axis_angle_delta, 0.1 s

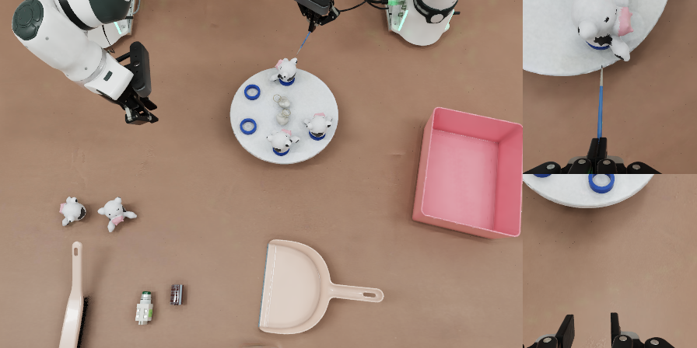R 413 -260 217, 0 32 -95, 98 18 6, 35. L 118 154 171, 9 -8 -99, -58 -81 1, 3. Camera 871 32 1047, -34 -2 -94, 0 100 -2

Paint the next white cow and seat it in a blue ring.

right position: -0.1 -0.5 0.4; rotation: -0.98 0.17 -0.09 0.6; gripper: 3.5
left position: 0.2 0.4 0.3; rotation: 0.65 -0.51 0.56 0.7; gripper: 0.0
